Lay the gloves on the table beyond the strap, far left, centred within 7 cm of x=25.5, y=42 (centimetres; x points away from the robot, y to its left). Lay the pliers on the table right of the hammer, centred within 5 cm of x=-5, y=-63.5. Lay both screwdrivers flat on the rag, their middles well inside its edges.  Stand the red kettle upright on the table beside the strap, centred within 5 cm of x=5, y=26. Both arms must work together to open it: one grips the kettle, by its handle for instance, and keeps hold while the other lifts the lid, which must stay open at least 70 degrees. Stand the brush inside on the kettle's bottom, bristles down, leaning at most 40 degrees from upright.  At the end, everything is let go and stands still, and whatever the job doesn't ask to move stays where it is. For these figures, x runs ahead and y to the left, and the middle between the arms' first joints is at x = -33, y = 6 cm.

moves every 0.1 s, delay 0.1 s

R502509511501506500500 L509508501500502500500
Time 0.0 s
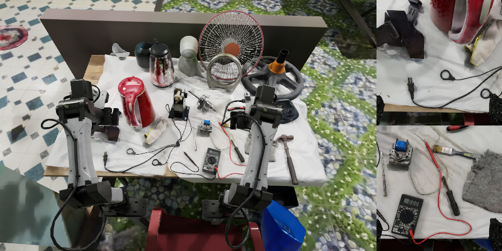C557 R562672365499589546600502498094 L422671367498589546600501503094

R504518522501512499500 L519516503500505501500
R506529536503519499500 L530524504501508502500
R509534548505525498500 L535523506504508502500
R513539559507532498494 L539524509507508503500
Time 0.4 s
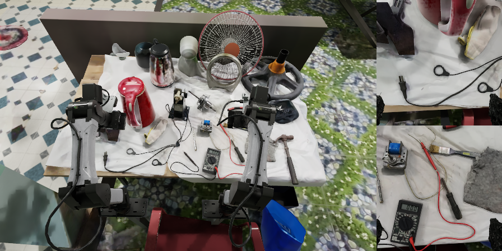C557 R562679370503589545599501490094 L429679366501591541600501495094

R516541567508537497494 L542527513508508503500
R518542571510540497493 L543532517508509503500
R519542571511542496500 L541534521508509502500
R520542569512543496495 L536535526509509502500
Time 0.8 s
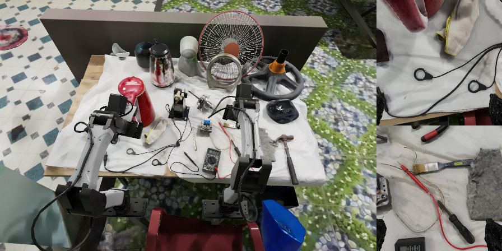C557 R565696388520589541592498460086 L444693366505591540598504480094

R519541569512543495500 L533536531509509502500
R519536570514543495500 L527541537508510502500
R518531571515542494500 L524546541508511502500
R517529563514540495495 L518543541508511502500
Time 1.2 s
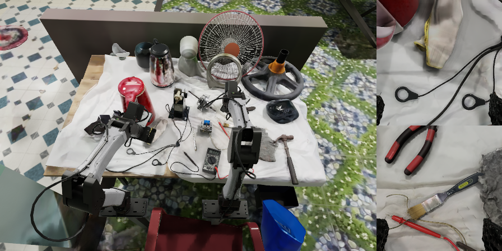C557 R570715408538587533570496429083 L454708372507591541595506469094

R516529555511538495495 L516538540509512501500
R514527540507533495495 L515529537509512501500
R512526528503529496500 L514526534508512500500
R509517507499520496500 L511514525507509500500
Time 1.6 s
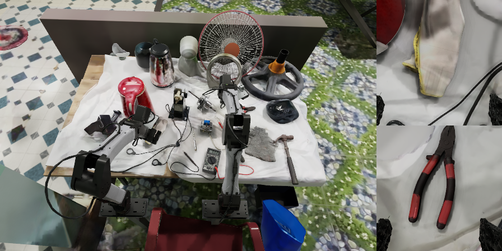C557 R575725430550581530543506410077 L458723380508591542591510460094

R506510493497513496500 L509505516506506499500
R504504483494508496500 L507498509504504498500
R503501488496505497500 L506498506503503498500
R502500490496503497500 L505500503502503498500
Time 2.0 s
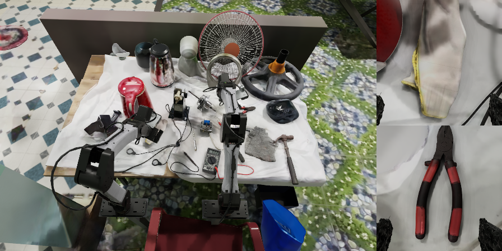C557 R576729432554581524532507406077 L459726385510589545589512457094

R501501492496502497500 L505500503501503498500
R501501494497502497500 L504501501
R500501496498501498500 L503501500
R500504497 L502501500
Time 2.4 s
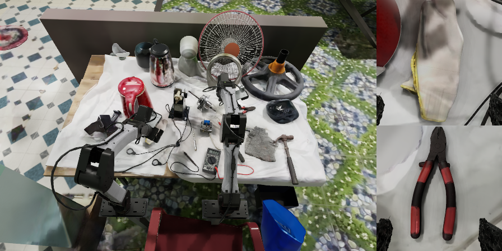C557 R576728430556580522530505405077 L460725385512588546589511455094

R501505498
R501505499
R501504499
R500503499
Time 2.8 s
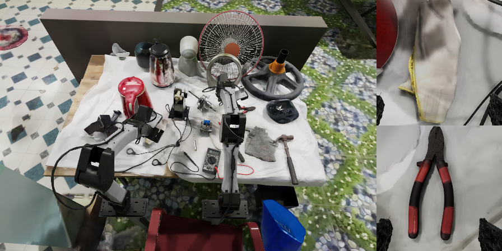C557 R576728430557580521530504405077 L461726385513588545588511454094

R501501500
hold
R506507503 L501508503
R511513507501499501500 L502515507
R518522512 L503526512
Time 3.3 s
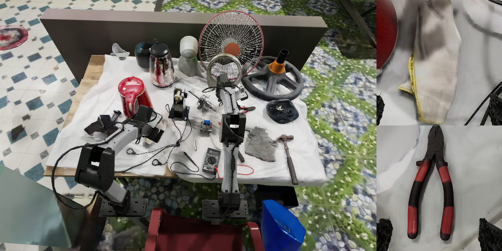C557 R576729430557580520530503405077 L461727386513588545588511454094

R523529516503499501500 L504533515
R528534519503499502500 L505535519
R527536520503498502500 L505533522503500500500
R521532519504497502500 L505528522504500500500
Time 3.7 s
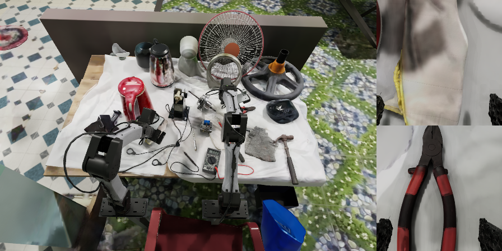C557 R583738432558580519528502404077 L462738389512590542588510454094

R515526520505496502500 L504524520505500500500
R511521516504496502500 L503517516504500500500
R509520513503497502500 L502512512504500500500
R500500500500500500500 L500500500500500500500
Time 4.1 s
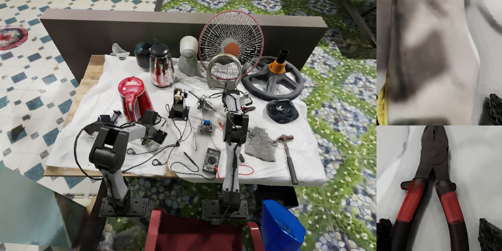C557 R588745435558579521529504404077 L464745393513589543588510454094

R500500500500500500500 L500500500
L497496493
L497496493
R502501500500500500460 L497496493498500501460
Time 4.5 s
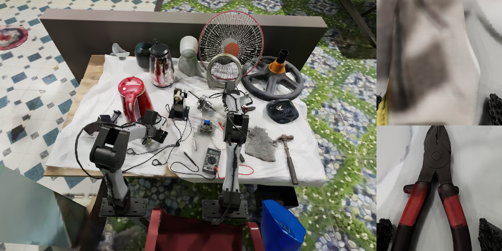C557 R589745435559578521529504404077 L464745395514588545588510454094

R501501500500500500460 L496496493498500501460
R501501499500500500460 L497496494498500501460
R500501499500500500460 L498496493498500501460
R500501499499500500460 L498496493498500501460
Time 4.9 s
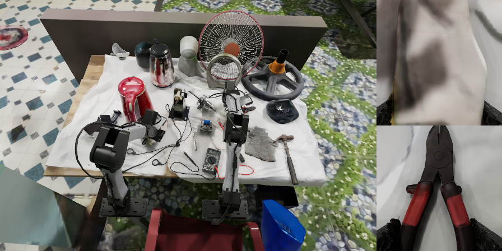C557 R588745435559578522529505404061 L464745394514588545588510454064

L497496494498500501460
R501489501502500500490 L496484490
R501478502504500499490 L496472488
R502460504507500499490 L494457482
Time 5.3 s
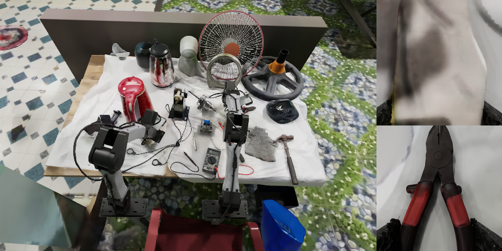C557 R588745435559578522529505404061 L463743392513590542588509453064

R503442505511499498490 L491448478
R511430497511496498490 L481451468501501501490
R518419492513493497490 L472457461
R533415484513487498490 L457469451499502503490
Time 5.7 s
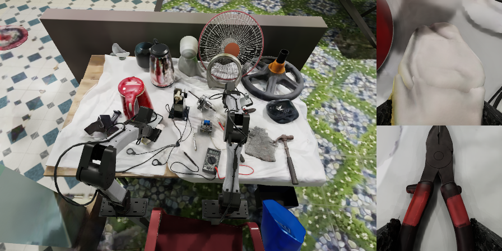C557 R588745432558579519530502405061 L461729386514588545588510453064

R545416480515482498490 L449481442498504504490
R553424474513477498490 L446487438497506504490
R554432472511473497490 L448487440498508503490
R551438474510470497490 L450489459499509503490
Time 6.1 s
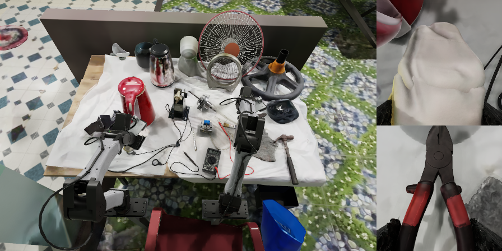C557 R602734412552583522541498409061 L441716369510587548588515455064

R547441475509467497490 L451492475499511503490
R546444477510465496490 L452499505499513502490
R548446477511464495490 L450496530501514502490
R551454477513463494490 L447491554505515502490
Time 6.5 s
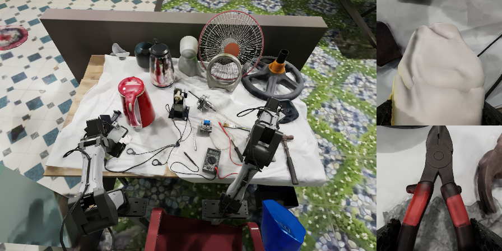C557 R618730392540588527560496420061 L422715361509589545587515453064

R553461479515462493490 L444488564508513503490
R554467481516461492490 L440487568510512504490
R554469482517460491490 L438488570511510505490
R555472484517459491490 L437490571511509505490
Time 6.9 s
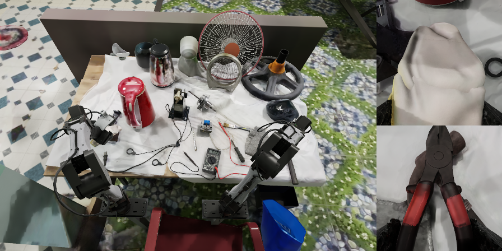C557 R635731374528589535578501437061 L405715378512589543582515445064

R557478485516459492490 L439492570510509505490
R553486489515461492490 L453497572509508504490
R545491490514463493490 L469502571507508503490
R529498501513469494490 L495509572504507501490
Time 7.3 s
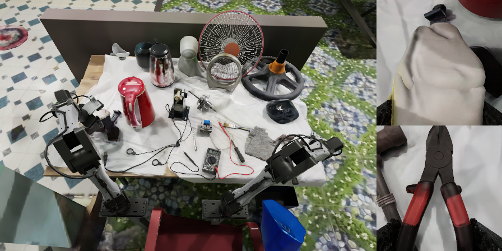C557 R653734361518587545590504457061 L388713398510587549577524441064

R520503510513475494490 L514514576503507500490
R509505519513481494490 L531518580502506500490
R507504525513486494490 L534521580502504500490
R506501526512489494490 L525528571500501500490
